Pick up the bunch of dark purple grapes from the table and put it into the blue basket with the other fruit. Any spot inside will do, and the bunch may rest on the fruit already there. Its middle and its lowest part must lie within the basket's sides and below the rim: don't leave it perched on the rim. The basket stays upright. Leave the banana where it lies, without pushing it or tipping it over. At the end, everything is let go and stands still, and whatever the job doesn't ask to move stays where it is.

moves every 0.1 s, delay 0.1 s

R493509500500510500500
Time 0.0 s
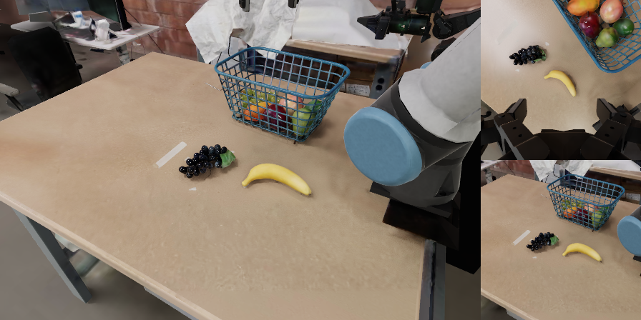C539 R517533403500600496595501532085

R487519499500521500500
R477533498500529499500
R473540496500529499500
R466551496500528499500
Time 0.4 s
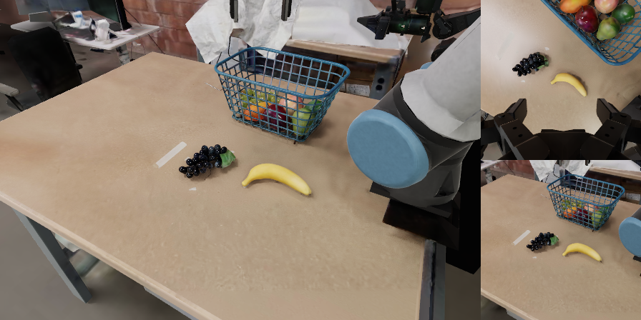C539 R510542403499600497600501503085

R464556495500528499500
R462561495500529499500
R462562495500529499500
R464564495500529499500
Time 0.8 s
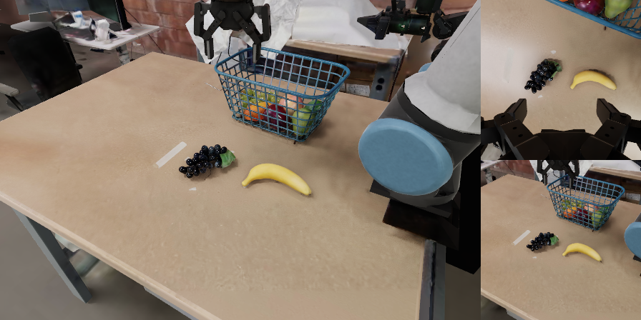C539 R496562402499600499595501467085

R466565495500528499500
R471566495500528498500
R474566495500529498500
R482560496500529498500
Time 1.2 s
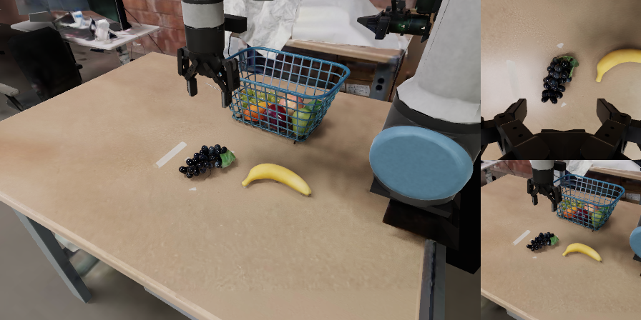C539 R484584401499600500577500436085

R488553496500529499500
R496541497500520499500
R500533497500512499500
R503518497500503499500
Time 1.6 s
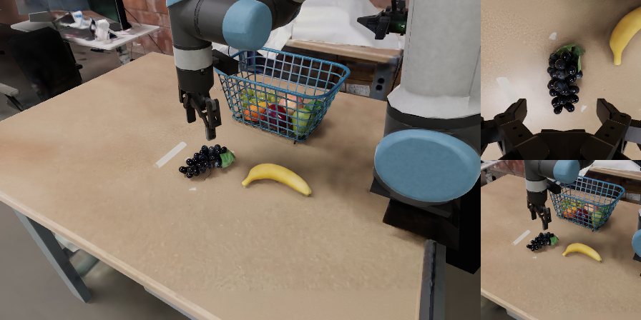C539 R480600401499600500557501418085

R503510497
R503503497
R503503498
R503502498
R503502498
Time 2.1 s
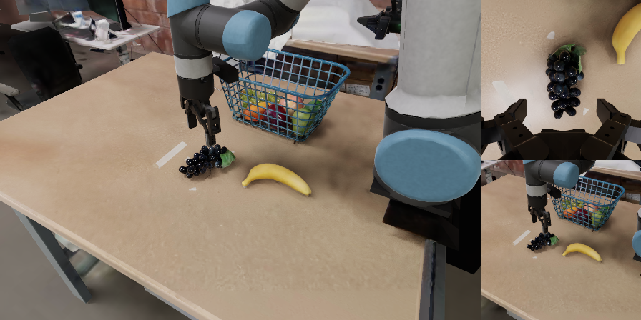C539 R480602401500600500556501417085

R502501498
R501501499
hold
hold
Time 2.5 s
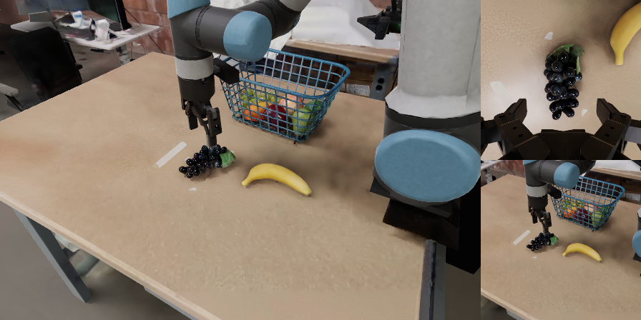C539 R481602400500600500556500417085

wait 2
R506507503
R511514506
R514527508
R511534507
R507537505
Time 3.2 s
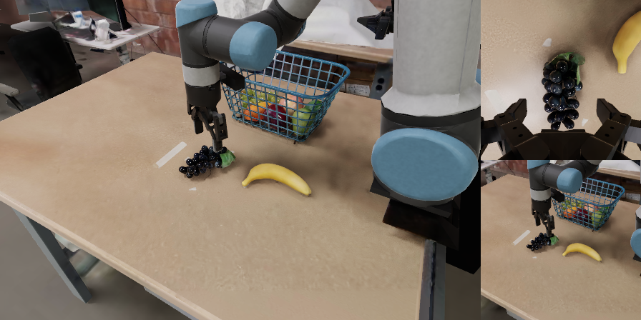C539 R485610402500600500556500417085

R503535502
R501528501
R501522501
R500512501500500500485
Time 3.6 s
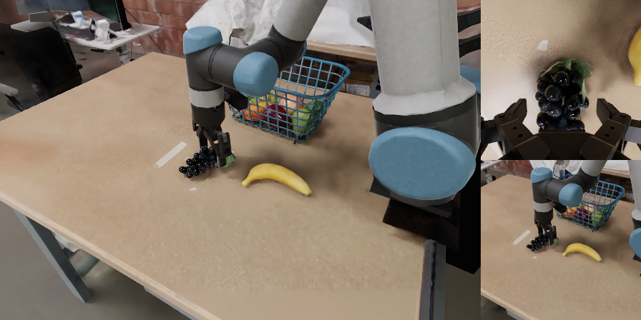C539 R485620403500600500556500417085

R500508501500500500485
R500502501500501500476
R500500501500501500489
R500498501500500500460
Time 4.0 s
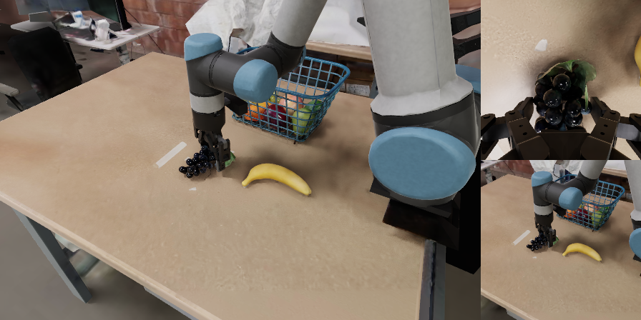C539 R486622403500600500556500417061

R500497501500500500460
R500498501500500500460
R500498501500500500460
hold
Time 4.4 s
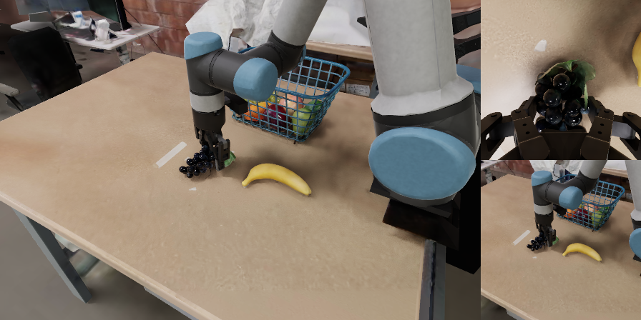C539 R486622402500600500556500417060

hold
hold
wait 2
R499488501
R500476501
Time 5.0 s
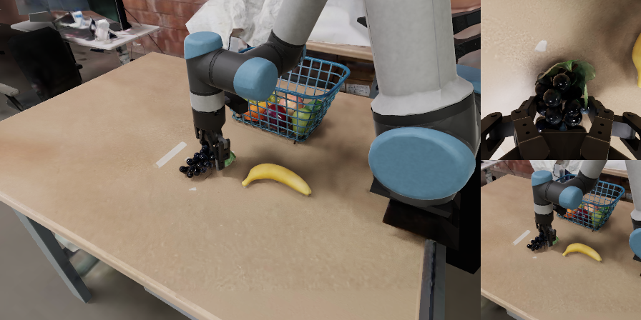C539 R486621403500600500556500417060

R501458504500502500490
R503450506500503500490
R507438512500509501460
R510434516500514501460
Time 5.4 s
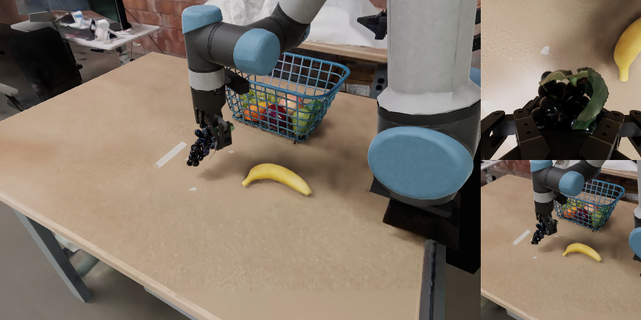C539 R487605404501600500553499415041

R515431523500519501460
R518433526501519500470
R520442527501519500483
R520449527501518500500
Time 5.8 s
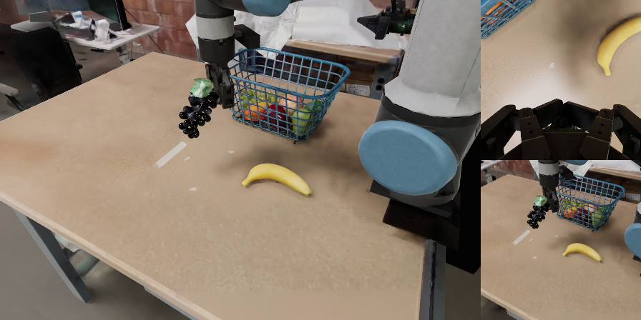C539 R494581412501600500532500405000

R517462523500518501500
R514469520500518501500
R500500500500500500500
R500500500500500500500
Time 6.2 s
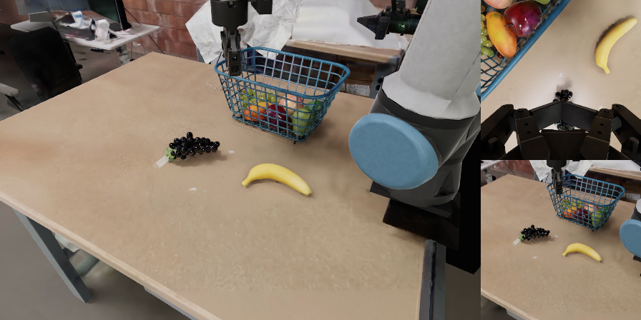C539 R499570419500600500514500401000

R499503497
R503493505500505501500
hold
hold
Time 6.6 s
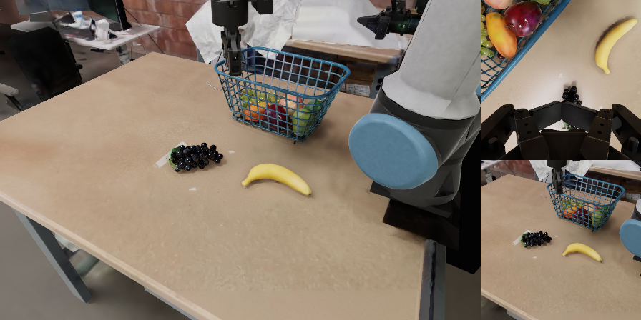C539 R499571418500600500516500401000

hold
hold
R488503495500499500540
R477506490500498500540
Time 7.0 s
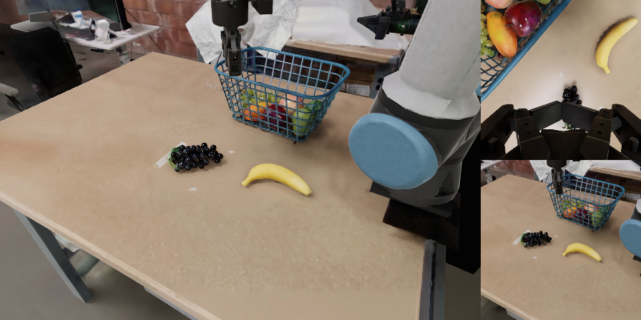C539 R498571418500600500516500401001

R459512483500498500540
R451516480500498500540
R441526477500498500540
R440533476500497500540
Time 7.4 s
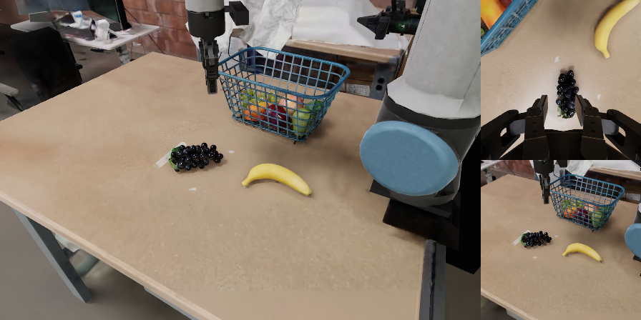C539 R482577411500600500519500402047

R449542479500497500539
R461544484500497500527
R479540492500498500515
R488533496
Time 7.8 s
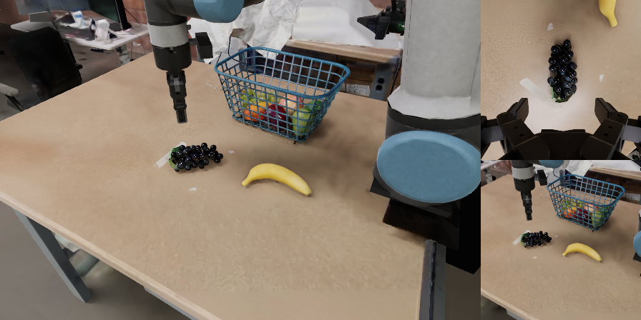C539 R467592405500600500522500402085

R497518499
R498509498
R500501498
R500501498
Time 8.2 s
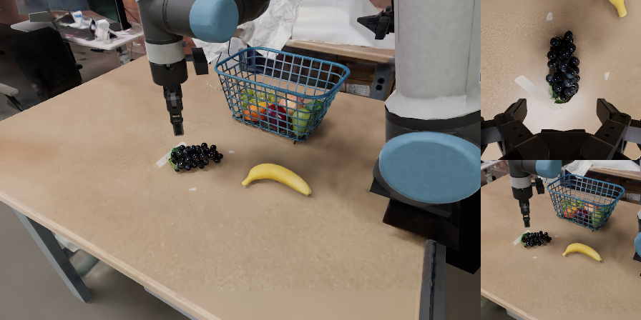C539 R466596405500600500522500403085

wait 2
R503512499500498500500
R507523499
R510538500500497500500
R510544501500498500500
R507546501
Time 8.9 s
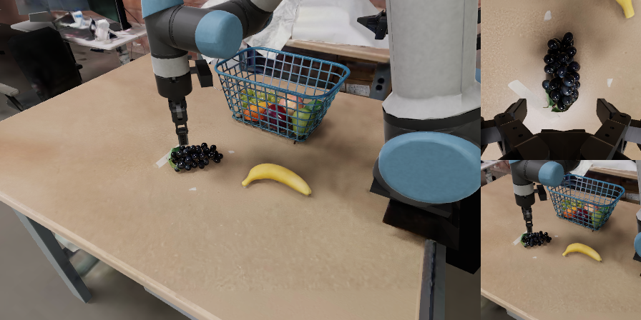C539 R469607405500600500525500403085

R503543500
R501534500
R501527500
R501515500500500500485
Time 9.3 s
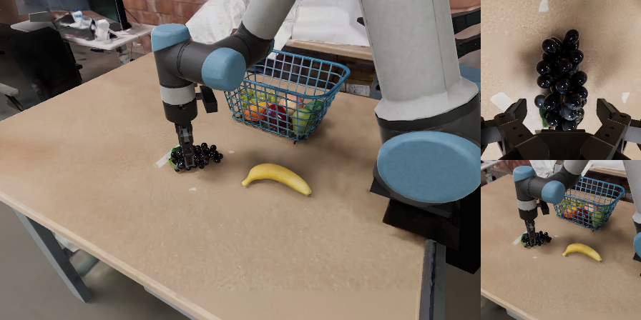C539 R469620405500600500526500403085

R501510500500500500485
R501503501500500500476
R501500500500500499489
R501498500500500499460
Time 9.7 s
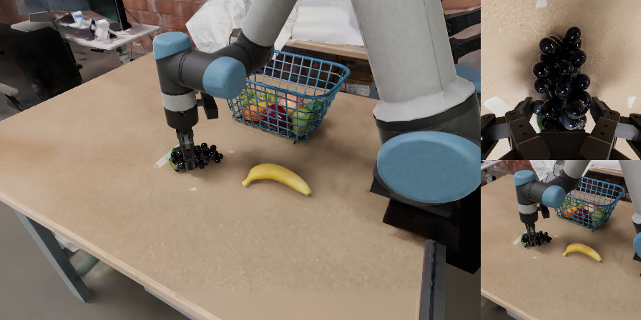C539 R469622405500600500526500403061

R501498500500500500460
R500498501500500500460
R500498501500500500460
hold
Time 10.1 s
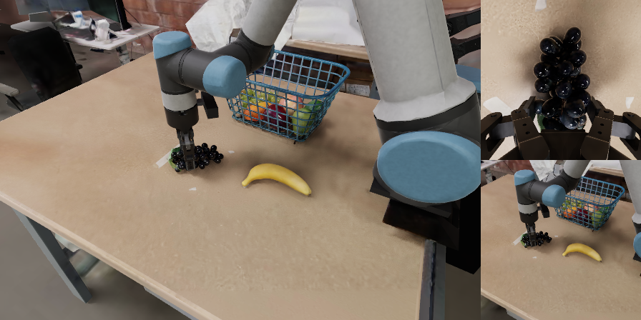C539 R470622404500600500526500403060

hold
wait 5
R500491501
R500482501
R501468502
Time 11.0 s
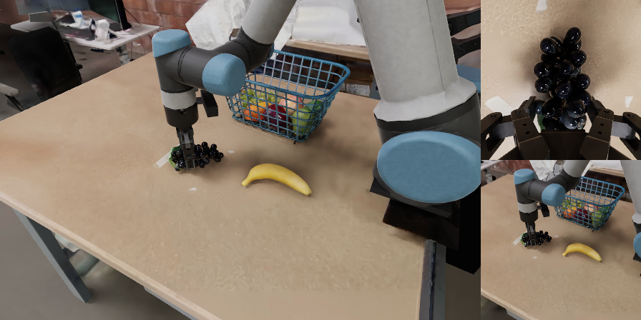C539 R470619405500600500526500403060

R502461503
R505451507500503500490
R508447510500507500490
R512443515500510501490
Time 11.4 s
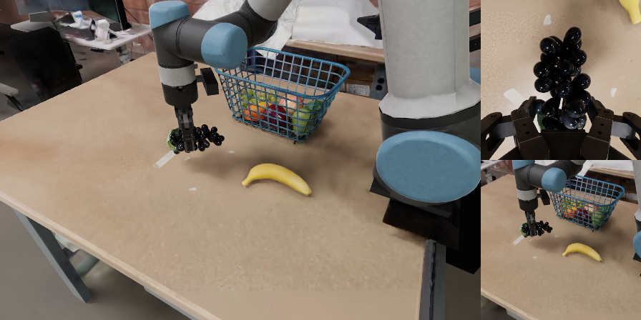C539 R472603406501600500523500403060

R515444517500511501490
R518445521500511500490
R520448523500511500490
R521454524500511500490
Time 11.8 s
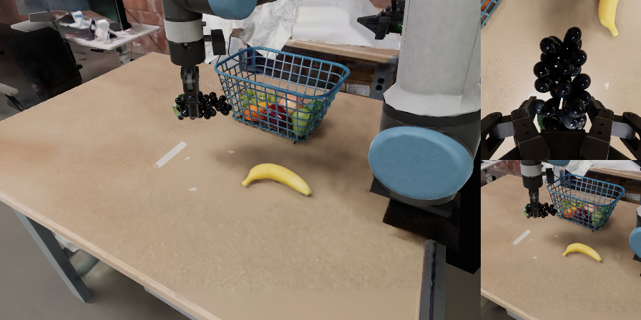C539 R478583413500600500509500400060

R521459524500511501490
R518468520500511500490
R515474518500511500490
R508486510500507500490
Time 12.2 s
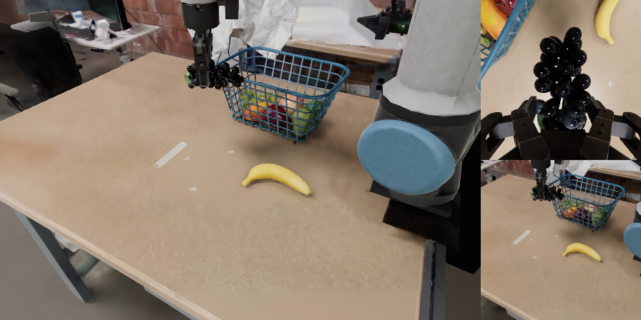C539 R485571420500600500496500400060

R503493505500503500490
hold
hold
hold
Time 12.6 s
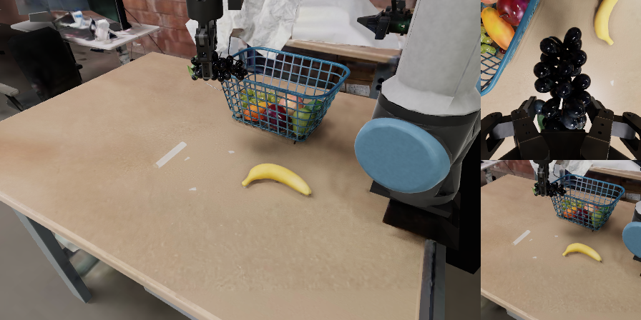C539 R486569422500600500493500400060

hold
R505500507500505500490
R512500513500509500490
R521499524500512500490
R527499528500512500490
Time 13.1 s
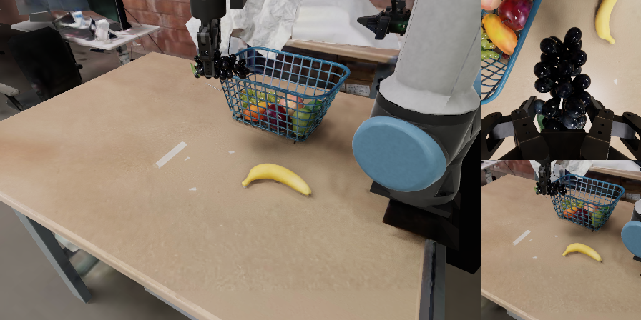C539 R489569426500600500485500401060

R534499536500512500490
R538499539500512500490
R540499542500512500490
R540499542500512500490
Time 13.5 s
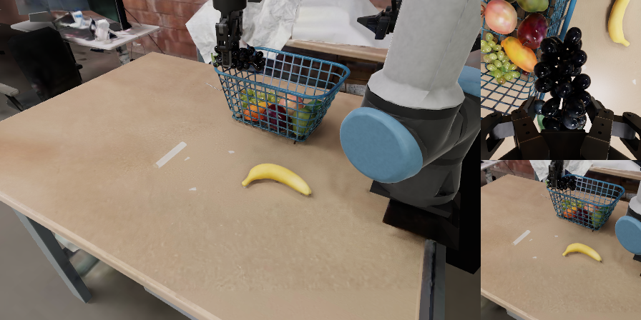C539 R501568440500600500470500405060

R540505542500512500490
R540509542499512500490
R536522538499512500490
R533532534499512500490
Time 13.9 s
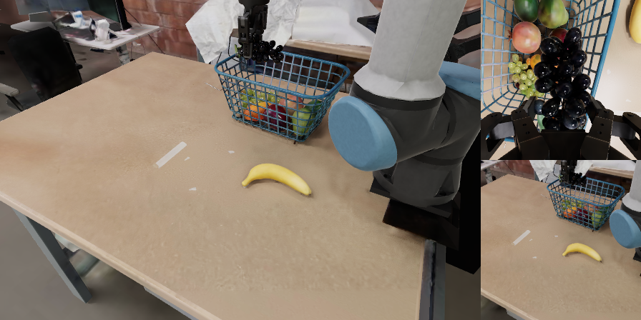C539 R515570455500600500456500410060

R523547524500507500490
R517553517500503500490
R508556507
R505554503
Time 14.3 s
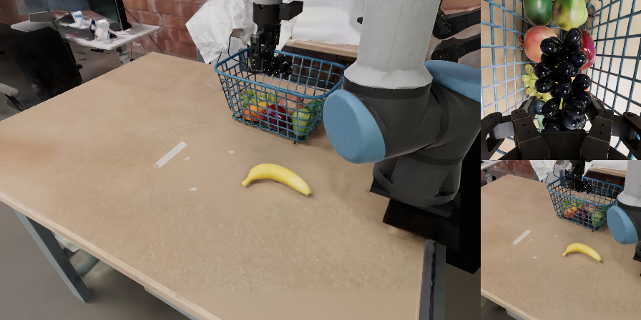C539 R522587463499600501450500413060

R502546499
R502539498
R502527498
R501521498
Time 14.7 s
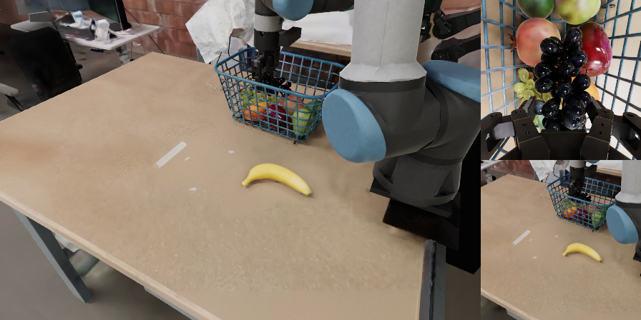C539 R522601463499600501450500413060

R501511498
R501506498
R501503497
R501503498
